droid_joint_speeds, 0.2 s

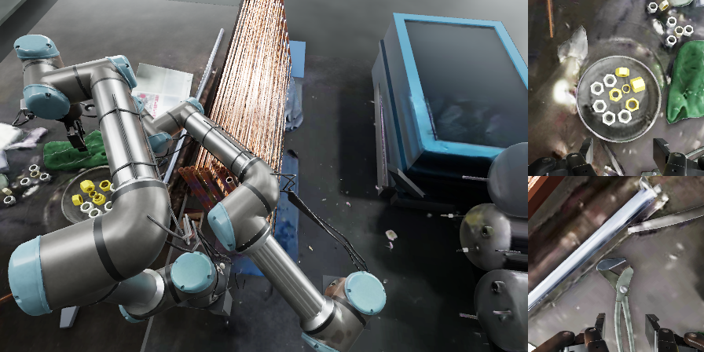R joints 142 -27 27 -106 -92 6, 481 571 103, 20 21 -96, -72 69 0, 46. L joints 121 -92 88 -85 -80 91, 314 647 334, -9 15 -98, 87 50 0, 66. Camera -164 45 1037, 51 4 -86, 11 -99 2

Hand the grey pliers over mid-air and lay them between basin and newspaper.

[0.00, -0.01, 0.00, 0.01, 0.00, 0.00, 0.48, 0.00, 0.00, 0.00, 0.00, 0.00, 0.00, 0.26]
